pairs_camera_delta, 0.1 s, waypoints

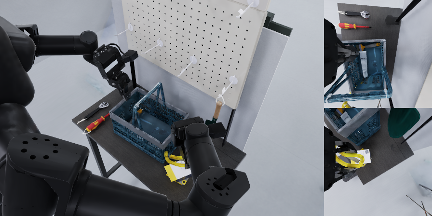R 90 192 955, 4 66 75, 26 72 -65, 48. L -154 -48 1123, 26 69 68, 76 28 -58, 0. Camera 1013, 0 -66 -75

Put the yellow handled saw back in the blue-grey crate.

R: position x=-20 y=-65 z=+17 rotation rx=+2.4 ry=+5.8 rz=+7.6 grip=-43 | L: position x=+0 y=+0 z=-1 rotation rx=+0.6 ry=-0.2 rz=-0.5
